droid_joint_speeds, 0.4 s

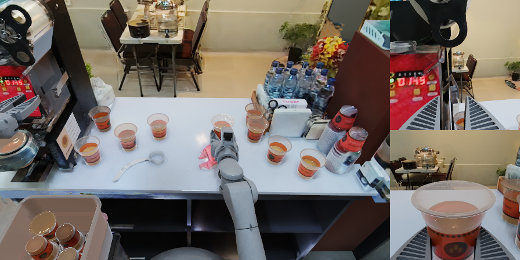R joints -66 5 -12 -116 1 -49 -15, 706 -138 72, 94 -2 -33, -2 -100 0, 66. L joints 95 52 -67 -131 -79 59 0, 536 464 363, 98 -9 -19, -9 -100 -3, 35. Camera -41 -8 787, 73 -2 -68, -1 -100 2

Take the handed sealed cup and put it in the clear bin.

[-0.15, -0.18, -0.14, -0.26, 0.11, -0.08, 0.14, 0.48, 0.18, 0.12, -0.05, -0.04, 0.00, 0.07, -0.27, 0.13]
